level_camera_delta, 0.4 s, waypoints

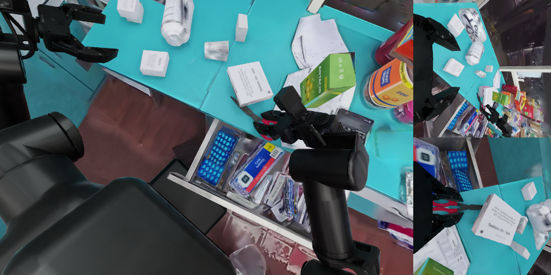R 183 648 186, -37 85 36, 69 -1 73, 34. L -242 472 370, 75 59 32, 39 0 -92, 103. Camera 668, 0 98 19, 100 0 0

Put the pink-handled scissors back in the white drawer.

R506479466504489506466
